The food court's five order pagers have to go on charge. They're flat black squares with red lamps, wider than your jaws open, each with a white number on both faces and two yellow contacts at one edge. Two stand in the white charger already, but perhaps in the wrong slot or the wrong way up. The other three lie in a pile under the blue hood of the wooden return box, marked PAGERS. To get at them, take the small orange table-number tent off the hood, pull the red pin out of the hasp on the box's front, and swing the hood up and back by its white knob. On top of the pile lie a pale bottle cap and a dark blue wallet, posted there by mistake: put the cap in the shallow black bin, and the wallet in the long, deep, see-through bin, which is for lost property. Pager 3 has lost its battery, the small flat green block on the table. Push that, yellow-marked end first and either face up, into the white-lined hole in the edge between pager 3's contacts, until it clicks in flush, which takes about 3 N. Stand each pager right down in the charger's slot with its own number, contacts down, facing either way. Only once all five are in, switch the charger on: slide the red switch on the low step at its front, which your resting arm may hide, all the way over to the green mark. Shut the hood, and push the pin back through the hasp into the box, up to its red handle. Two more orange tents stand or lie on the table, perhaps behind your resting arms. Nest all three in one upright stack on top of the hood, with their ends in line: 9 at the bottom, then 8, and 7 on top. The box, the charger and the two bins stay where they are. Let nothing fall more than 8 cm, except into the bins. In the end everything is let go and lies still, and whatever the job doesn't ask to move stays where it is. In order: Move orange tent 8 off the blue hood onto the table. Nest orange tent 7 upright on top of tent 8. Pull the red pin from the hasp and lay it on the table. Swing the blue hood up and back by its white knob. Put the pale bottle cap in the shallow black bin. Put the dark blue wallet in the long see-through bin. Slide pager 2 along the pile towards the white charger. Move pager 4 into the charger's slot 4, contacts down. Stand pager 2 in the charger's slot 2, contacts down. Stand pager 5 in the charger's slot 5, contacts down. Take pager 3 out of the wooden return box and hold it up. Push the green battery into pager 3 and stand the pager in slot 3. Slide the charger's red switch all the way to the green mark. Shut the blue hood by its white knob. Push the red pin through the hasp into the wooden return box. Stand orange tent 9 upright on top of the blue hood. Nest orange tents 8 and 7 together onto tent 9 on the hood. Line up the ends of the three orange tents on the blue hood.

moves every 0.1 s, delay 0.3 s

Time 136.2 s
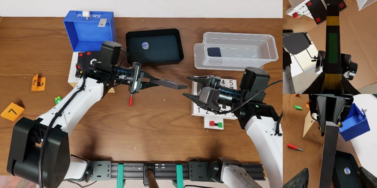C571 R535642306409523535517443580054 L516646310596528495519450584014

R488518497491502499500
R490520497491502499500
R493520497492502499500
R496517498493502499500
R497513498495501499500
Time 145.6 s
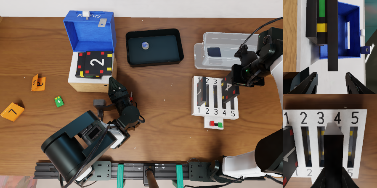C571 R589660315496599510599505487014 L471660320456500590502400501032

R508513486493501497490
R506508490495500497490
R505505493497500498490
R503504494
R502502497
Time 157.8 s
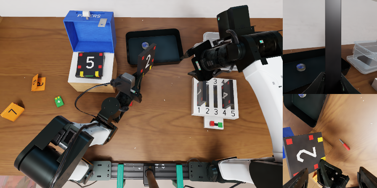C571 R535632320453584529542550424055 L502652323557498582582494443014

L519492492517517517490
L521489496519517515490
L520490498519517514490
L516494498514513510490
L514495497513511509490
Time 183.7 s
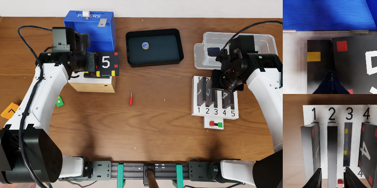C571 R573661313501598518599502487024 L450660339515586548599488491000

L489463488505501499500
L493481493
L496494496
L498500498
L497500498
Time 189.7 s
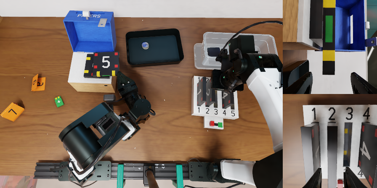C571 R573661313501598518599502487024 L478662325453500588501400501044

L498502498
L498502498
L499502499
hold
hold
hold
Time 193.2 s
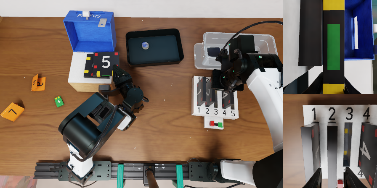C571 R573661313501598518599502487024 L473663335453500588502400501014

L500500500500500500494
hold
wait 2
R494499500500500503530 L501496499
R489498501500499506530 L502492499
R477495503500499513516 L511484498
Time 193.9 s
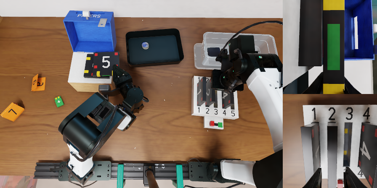C571 R573661313501598518599502487024 L473663335453500588502400501014

R466492506501498520500 L519477496
R456489508501498525500 L526472492502502498490
R450488508501497529500 L531467488504504496490
R446487508500497530500 L522470486505510495490
R445486507500496531500 L512476486505516495490
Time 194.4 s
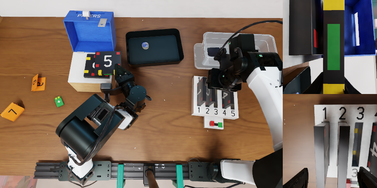C571 R567660314487598518598515489055 L477661335455502589506400506014

R444484508501496532500 L505484484503521497490
R444483508501496533500 L505490484501524499490
R444482506500496533500 L506490486501527500490
R444483503498496533500 L507489486502528499490
R445484501497496533500 L509489486502529500490
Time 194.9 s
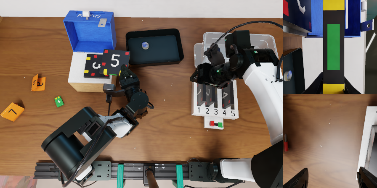C571 R547656319451585519586550494055 L482655330475501597503400502014

R446487498495496533500 L512490485501530500490
R448491493492495532500 L513490483502530500490
R450493490490494532500 L514491482502531500490
R456493489490494532500 L514493481501531501490
R462494487489494531500 L514493480501532501490
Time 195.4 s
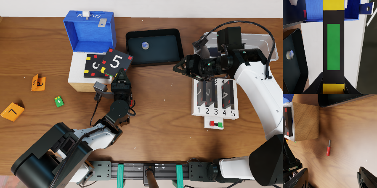C571 R530650324426563521565576502055 L482652326504501600502400501014

R471496484487493531500 L515491478502532500490
R478499482486492530500 L516492477502533501490
R487502481485491529500 L517494477501533501490
R493505479483491528500 L517494477502534501490
R496508478480491524500 L517495478502534500490
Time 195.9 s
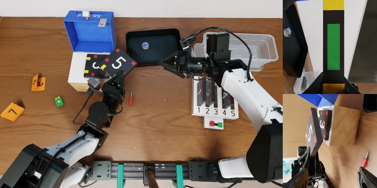C571 R517645328407530519532594511055 L483650322536502593502400502014

R497514477474491519500 L516496479502534501490
R494517481471492511500 L516496482502534501490
R493518486471494505500 L516493486503534500490
R491512490479496502500 L515490488505531500490
R489508490488497501500 L513491487504527500490
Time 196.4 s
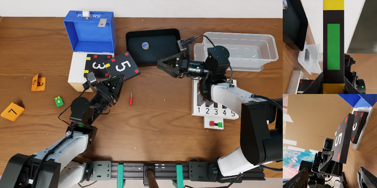C571 R514643325401498511500599513055 L484651318568504573502400504014

R491508491492498500500 L511492488504519500490
R492508494495499500500 L508491491504513500490
R491508495496499500500 L505492494504507500490
R493508496496499499500 L503492497503504500490
R493506497497500499500 L502493499503502500490
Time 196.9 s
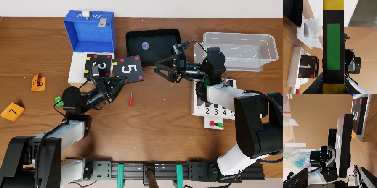C571 R512644324400498509498600502055 L487650316584502555501400502014

R494504498 L501493500503501500490
R494502498 L501494501
R495501498 L500495501
R497502498 L500496500
R497501498 L500497500
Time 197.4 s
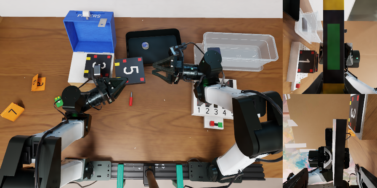C571 R510645323400499508499600498055 L488649315585501552501400501014

R497501498 L500498500
R497501498 L500498500
R498501498
R499501498
R500501498
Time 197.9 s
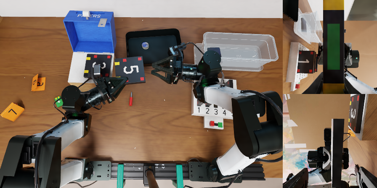C571 R509645323400499508499600499055 L488649316585501552501400500014

R500501498
R500501498
R500501498
R500501498
hold
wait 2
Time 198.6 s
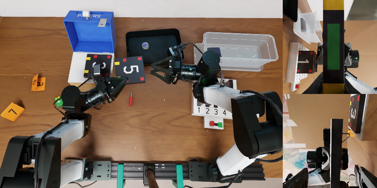C571 R509646323400499508499600499055 L488648316585501552501400500014

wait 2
R493501501499500501500
R486503502
R480504503
R480506506497501500500
R483504509497502500500
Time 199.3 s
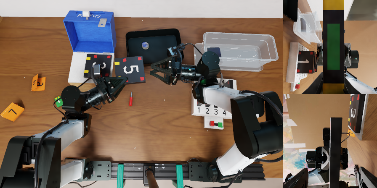C571 R506645322400498507498600500055 L488648316585501552501400500014

R486501511
R489499512
R490498512
R490499512
R489499511
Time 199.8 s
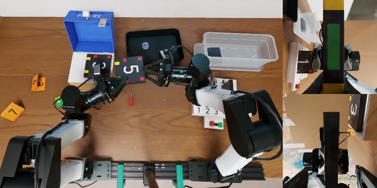C571 R500647321400499507499600498055 L488648316585501552501400500014

R489499511
R491498510
R494498510
R496498510
R497498509
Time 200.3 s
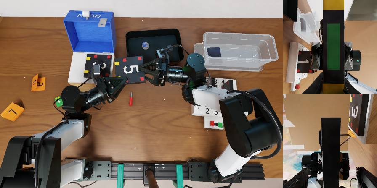C571 R497647322400499508499600497055 L488648316585501552501400500014

R497499509
R497499509
R498499506
R499499503500500501491
R500499502500500501491
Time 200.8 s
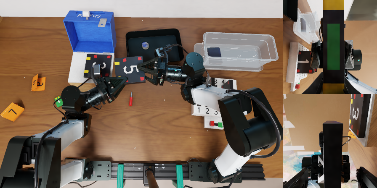C571 R496647324400499509499600497055 L488648316585501552501400500014

R500500501500500500482
R500499500500500500482
R500499500501500500482
R500499500501500500482
R500499500501500500483
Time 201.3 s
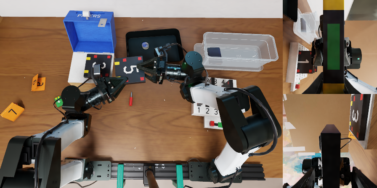C571 R496647324400499509499600496031 L488648316585501552501400500014

R500499500501500500487
R501500499500500500489
R501500499500500500494
R500501499500500500494
R500501499500500500494
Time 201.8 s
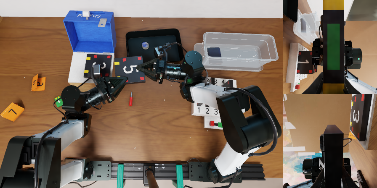C571 R496647325400499509498600497014 L488648316585501552501400500014

R501501499
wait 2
L500500499500500500540
L500500499500500500540
L500501500500500500526
L500503500
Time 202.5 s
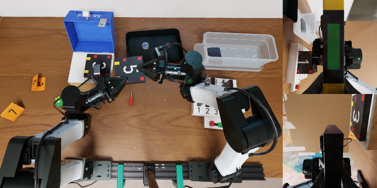C571 R496647325400499509498600497014 L488648316585500552501400499040

L500503500
L500504500
L500504500
L493504496
L486504491
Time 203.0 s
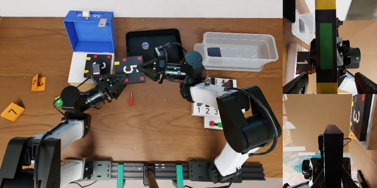C571 R496647324400499509498600497014 L488647316585500552501400498053

L474505484498500501500
L468505475498501502500
L474506474498503502500
R506499499501500498490 L484506477498504508491
R513498499501501495490 L491508481497504514491
R526493495502502490490 L495496488507504520482
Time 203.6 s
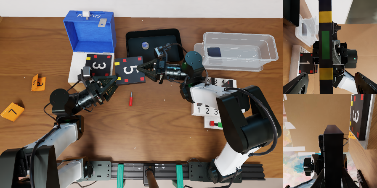C571 R496647324400499509498600497014 L477646313583500555502400497053

R538480493508503487490 L497485499518504525482
R532470494516500491490 L497488503518503521482
R531467495522498490490 L494494506516502521482
R533471496519498487490 L491498508511501521484
R532467500521498489490 L491498508509501519488
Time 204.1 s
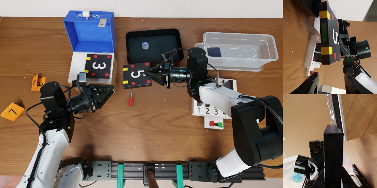C571 R507652321403519512517597480014 L475649308583524551522403509020

R534461505526498489490 L487499512509501521491
R536464503524498486490 L482503514506500521500
R533468503521498487490 L483504514506500519500
R534468504522498486490 L479503516506500520500
R537470503519499484490 L476505516504499521500
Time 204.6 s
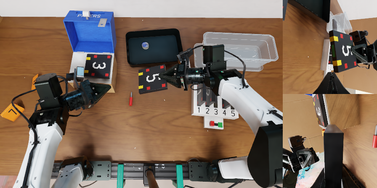C571 R520650317408537512534592479014 L472649309578539550542409505000

R535472502518499486490 L477504515503499519500
R536472503518499484490 L476505515503499520500
R539474501515499483490 L475506515502499520500
R535475501514500485490 L476506514502499518500
R538475502514500484490 L475506514501499519500
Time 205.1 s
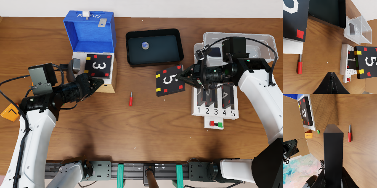C571 R534647315418555515553584486014 L465649315567553551561421502000

R540475498511500482490 L474506514500499520500
R536476500511500484490 L476506514500499518500
R538477500511500483490 L475506514500499519500
R540477497510501482490 L474507513499499520500
R538478497509501483490 L477506512499499518500
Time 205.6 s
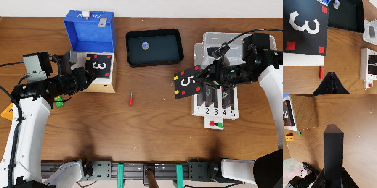C571 R551644312433572519571569488014 L456649321552567552579439500000

R539477497509501482490 L476507512498499519500
R541477495508501481490 L476507512498499520500
R538479496508501483490 L477506511498499518500
R540478495508501481490 L477506511498499519500
R542478494507502480490 L476507512498499520500
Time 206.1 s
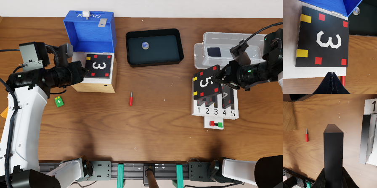C571 R565641310449583522583554487014 L448650326537577553590456500000

R538478494506502482490 L479507511498499518500
R540478493506502481490 L480507508497498516500
R542478492506502480490 L482505508497498514500
R539478492506502482490 L485504507498499512500
R541480492505502480490 L490505503498499508500
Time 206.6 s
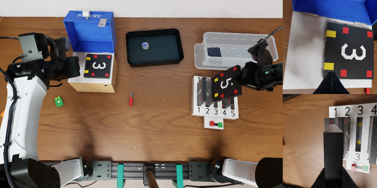C571 R580639308469592525593535486014 L441650331519583553597477501000

R543482493504502479490 L494505500498499505500
R534484495504501483490 L497504500498499503500
R523497502502499486490 L499504500
R513511509499497488490 L499503500
R508518508497497490490 L499503500
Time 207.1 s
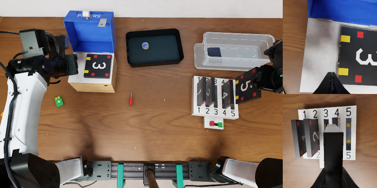C571 R596638306492596526598512484014 L437651332511584553599486502000

R503531504491498495490 L500503500
R501538504488498498490 L500502500
R501541505487499499490
R499531503490499500490
R499524502493500500490
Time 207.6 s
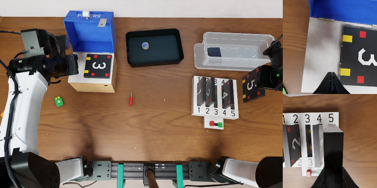C571 R600648309501598520599502487014 L437651332510585552599488502000

R499520501495501500490
R499521500495501500490
R498520499495501500490
R498516500496501500490
R498511500497501501490
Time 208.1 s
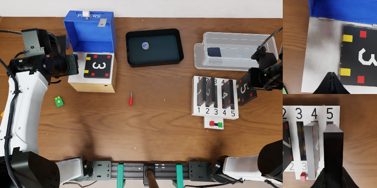C571 R600657311501599512599500488014 L437651332509585551599488502000

R498509499497501501490
R498510499
R498511499
R498512499
R498511499
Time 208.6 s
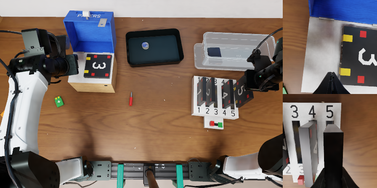C571 R600661311501599510599500488014 L437651332510585551599488502000

R498508498
R497505498
R498503499
R498502499
R498502500
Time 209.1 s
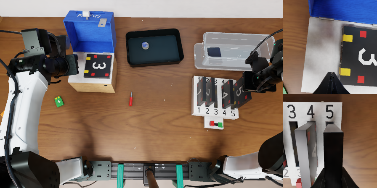C571 R600664311501600510599500488014 L437651332510585551599488502000

R498502500
R498502500
hold
hold
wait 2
R499501499
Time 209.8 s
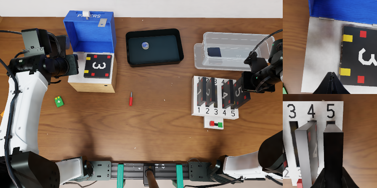C571 R600664311500600509599501487014 L437651332510585551599488502000

R499502500
R499503499
R499504499
R500503499
R500502500
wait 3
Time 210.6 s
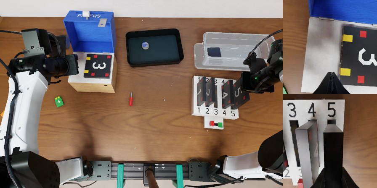C571 R600665311500600508599501487014 L437651332510585551599488502000

hold
R500501500
R500502500
R500504500
R500505500
R500505500
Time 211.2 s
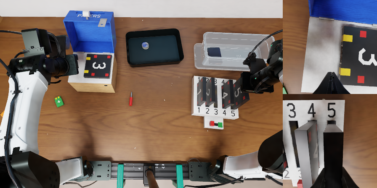C571 R600666311500600509599501487014 L437651332510585551599488502000

R500505500
R500503500
hold
hold
hold
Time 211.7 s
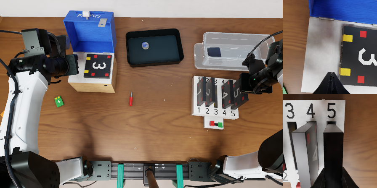C571 R600667311500600509599501487014 L437651332510585551599488502000

R500502502501500500490
R500503503502500499490
R500504504
R499504504502500500490
R500504504
R500505503
R500505502503500500490
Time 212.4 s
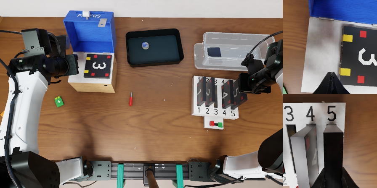C571 R600669311501599510599500487014 L437651332510585551599488502000

R500505501504500500490
R500504500506500500490
R501501498508500500490
R501502498507500500490
R500502498506500501490
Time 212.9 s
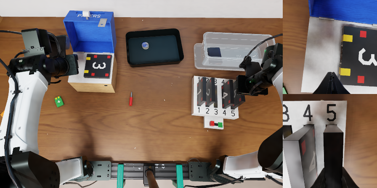C571 R600673311502599512599500487014 L437651332510585551599488502000

R500500498505500501490
R500501498504500501490
R500504498504500502490
R500503498503500502490
R500503498
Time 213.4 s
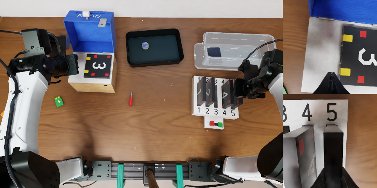C571 R599675310503599517599499487014 L437651332510585551599488502000

R500502499
R500502499
R500502499
R500502499
R500502499
R500502499
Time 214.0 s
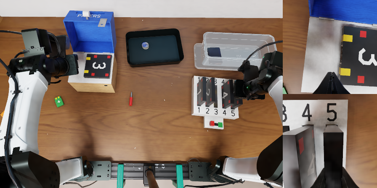C571 R599675310503598519599499487014 L437651332510585551599488502000

R500502499
R500502499
R500502499
R500502499
R500502499
R500502499500499501514 L502510507
R500502499500499501511 L504520513
R500501499500499501508 L505529517
L506536514
R500494500 L504536508496500500500
R500488500 L503532504496500500500
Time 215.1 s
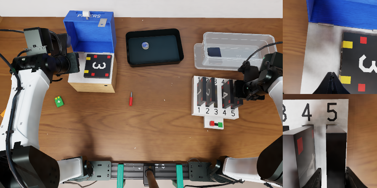C571 R599676310502598519599500487025 L438654337510584554599487501000

R500479500 L501522500
R502470505 L500514497
R504464510505500498500 L500511495
R505464512506500498500 L500510495
R505469510506500498500 L500510495
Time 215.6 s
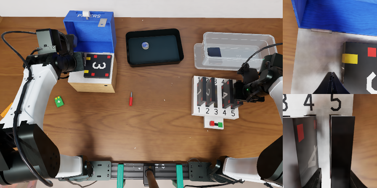C571 R598674307500599514599502488025 L439662341511584552599486501000

R504470510507500497500 L500510495
R503472508506500497500 L500508496
R503471508506500497500 L500504498
R503470509507500497500 L500502499
R503470508507500497500
